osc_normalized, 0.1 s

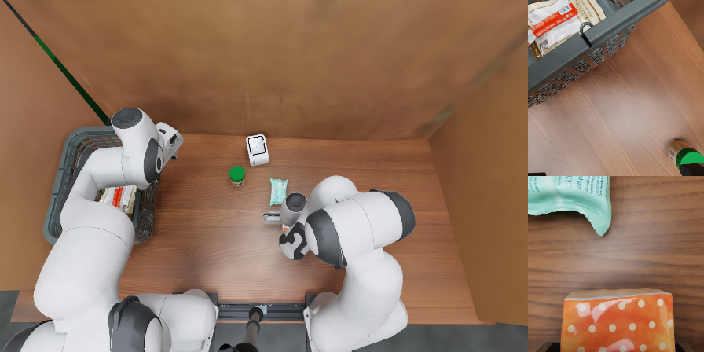R 336 -104 24, 0 0 -100, 1 -100 0, 50. L 430 325 345, 0 0 -100, 87 -49 0, 77. Camera 63 11 1179, 38 -1 -92, 2 -100 2

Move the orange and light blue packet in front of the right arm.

[0.000, 0.001, -0.006, -0.004, 0.001, 0.011, -0.25, 0.000, 0.000, 0.000, 0.000, 0.000, 0.000, -1.00]
